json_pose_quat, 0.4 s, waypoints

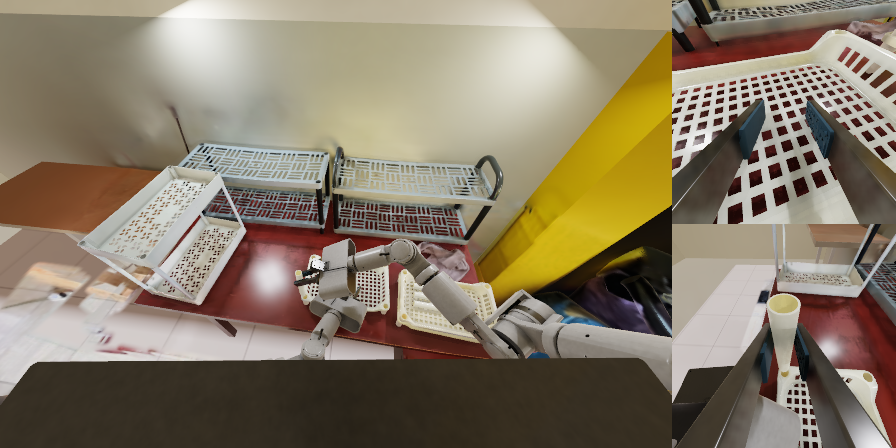R 395 107 180, 5 84 -54, 100 -6 -1, 18. L 440 -62 30, 77 -37 -53, -43 -90 0, 41. Base. Camera 62 3 808, 66 -1 -75, -1 -100 0
{"right": {"position": [0.395, 0.107, 0.180], "rotation": [0.331, -0.641, -0.599, -0.348], "gripper": 0.018}, "left": {"position": [0.440, -0.062, 0.030], "rotation": [0.108, 0.853, -0.193, 0.474], "gripper": 0.041}, "base": [0.000, 0.000, 0.000]}

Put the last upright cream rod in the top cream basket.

{"right": {"position": [0.395, 0.106, 0.210], "rotation": [0.330, -0.640, -0.600, -0.348], "gripper": 0.000}, "left": {"position": [0.440, -0.059, 0.028], "rotation": [0.105, 0.854, -0.193, 0.472]}}
